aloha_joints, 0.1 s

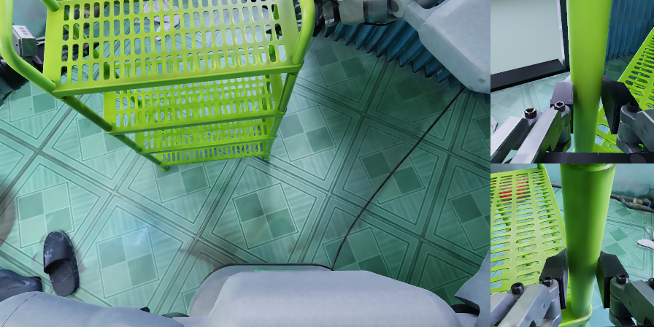R joints 32 56 -66 66 71 -12 -53, 632 36 589, 13 88 -46, 99 -13 4, 22. L joints -21 -11 60 -59 -79 -4 69, 591 452 597, 62 -75 -24, -77 -63 -3, 22. Camera 159 103 1103, 26 0 -97, -1 -100 0
[-0.365, -0.190, 1.049, -1.023, -1.373, -0.076, 1.205, 0.21, 0.563, 0.978, -1.159, 1.152, 1.243, -0.218, -0.933, 0.22]

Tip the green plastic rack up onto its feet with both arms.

[-0.320, -0.228, 0.993, -0.973, -1.351, -0.059, 1.222, 0.00, 0.557, 1.013, -1.162, 1.086, 1.244, -0.223, -0.958, 0.00]
